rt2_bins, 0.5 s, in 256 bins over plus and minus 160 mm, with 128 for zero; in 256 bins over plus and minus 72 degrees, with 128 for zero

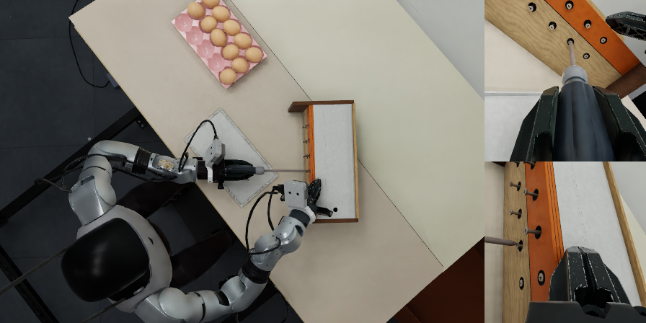R 433 -114 130, 80 34 -49, 59 -56 58, 0. L 314 6 73, 83 -56 -7, -38 -64 67, 26. Camera 288 -3 1221, 2 3 -100, 83 -56 0

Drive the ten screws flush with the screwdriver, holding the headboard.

0 128 128 128 128 129 128 255 130 127 127 199 87 108 255
